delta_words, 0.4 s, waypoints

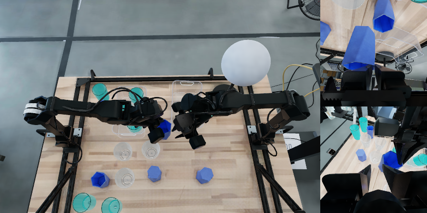R 57 769 252, -60 77 -23, -40 -3 92, 26. L 0 798 317, 67 71 22, -36 5 93, 4. Camera 1018, -1 90 43, 100 1 0

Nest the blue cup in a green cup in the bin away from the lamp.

R right 99 down 71 near 85 tipaway 6 ccw 9 tipright 14 open 50 L left 88 up 12 away 134 ccw 6 close 4
